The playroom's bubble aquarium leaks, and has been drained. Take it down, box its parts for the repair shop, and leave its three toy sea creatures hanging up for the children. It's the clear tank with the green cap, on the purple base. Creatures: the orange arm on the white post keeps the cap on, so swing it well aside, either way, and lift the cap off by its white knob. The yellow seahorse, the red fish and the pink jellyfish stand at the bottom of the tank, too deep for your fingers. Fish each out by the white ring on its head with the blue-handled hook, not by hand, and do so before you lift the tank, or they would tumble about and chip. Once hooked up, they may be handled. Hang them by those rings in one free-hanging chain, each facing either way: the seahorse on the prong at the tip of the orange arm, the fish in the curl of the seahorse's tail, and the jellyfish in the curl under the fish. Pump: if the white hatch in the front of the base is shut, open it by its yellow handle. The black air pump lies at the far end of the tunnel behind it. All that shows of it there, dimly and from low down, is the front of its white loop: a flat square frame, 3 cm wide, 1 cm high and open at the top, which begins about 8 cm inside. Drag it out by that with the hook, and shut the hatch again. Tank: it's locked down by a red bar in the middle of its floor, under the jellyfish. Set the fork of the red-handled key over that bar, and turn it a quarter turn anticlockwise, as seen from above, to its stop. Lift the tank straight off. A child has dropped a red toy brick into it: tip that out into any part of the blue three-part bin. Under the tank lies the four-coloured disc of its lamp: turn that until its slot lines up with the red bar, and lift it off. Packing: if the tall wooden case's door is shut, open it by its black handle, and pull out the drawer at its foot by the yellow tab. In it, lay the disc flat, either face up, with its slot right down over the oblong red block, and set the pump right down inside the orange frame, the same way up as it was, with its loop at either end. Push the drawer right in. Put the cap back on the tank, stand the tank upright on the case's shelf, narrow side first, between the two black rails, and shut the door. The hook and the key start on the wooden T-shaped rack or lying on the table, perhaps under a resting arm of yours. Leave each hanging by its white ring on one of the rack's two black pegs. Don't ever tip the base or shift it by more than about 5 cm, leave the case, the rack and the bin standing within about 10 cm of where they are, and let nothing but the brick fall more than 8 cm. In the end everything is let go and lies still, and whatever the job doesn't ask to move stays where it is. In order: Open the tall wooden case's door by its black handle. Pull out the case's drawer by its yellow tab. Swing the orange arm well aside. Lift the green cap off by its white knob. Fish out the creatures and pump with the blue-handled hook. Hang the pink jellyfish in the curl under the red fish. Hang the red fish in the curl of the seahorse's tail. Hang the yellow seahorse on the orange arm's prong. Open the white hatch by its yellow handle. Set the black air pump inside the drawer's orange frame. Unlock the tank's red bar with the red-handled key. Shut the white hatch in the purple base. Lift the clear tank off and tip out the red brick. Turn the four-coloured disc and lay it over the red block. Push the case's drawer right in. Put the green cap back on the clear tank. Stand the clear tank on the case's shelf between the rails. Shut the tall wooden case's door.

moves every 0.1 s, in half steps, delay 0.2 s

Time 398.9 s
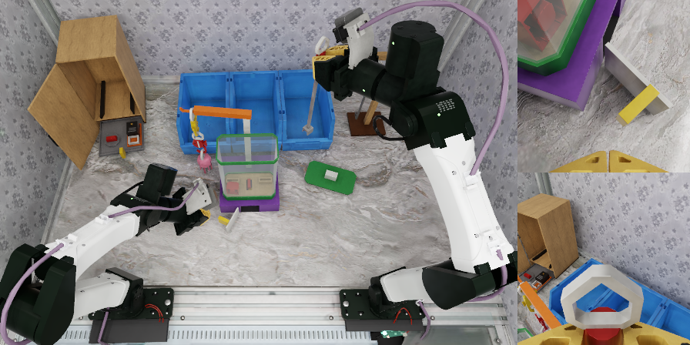C561 R527619378436526572575502566016 L466719341562575524536500407000

R568492518526506499490
R565496516526504499490
R565500516526504499490
R564500517525504496490
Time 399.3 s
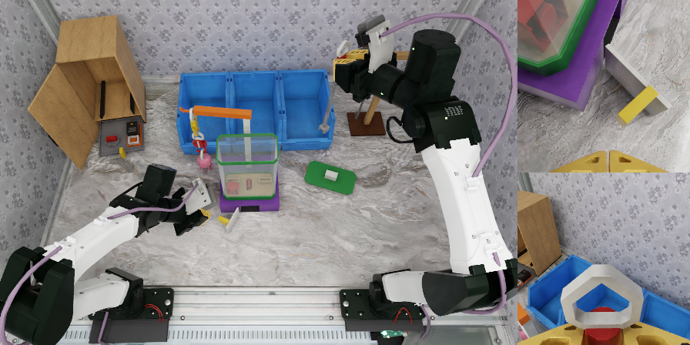C561 R537625382440525575578501562016 L466718341562574525537500407000

R563500519525502496490
R562500521525502496490
R542488512524500495490
R538492514522500494490
